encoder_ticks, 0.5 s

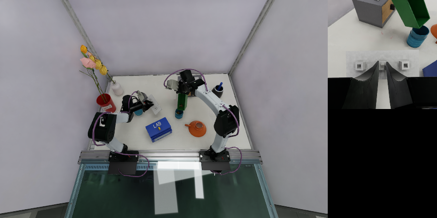R joints 28 103 94 -43 -3 -57, 423 -106 196, 53 33 -78, -85 17 -50, 3. L joints -10 93 33 44 47 12, 358 120 125, 51 -84 -18, -85 -52 0, 16. Camera -170 0 962, 50 3 -87, 0 -100 -3
2366,3222,3119,1562,2017,1402,3,1929,3103,2423,2548,2587,2186,16

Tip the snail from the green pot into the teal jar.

2367,3227,3146,1533,2021,1413,0,1929,3103,2424,2549,2587,2186,0
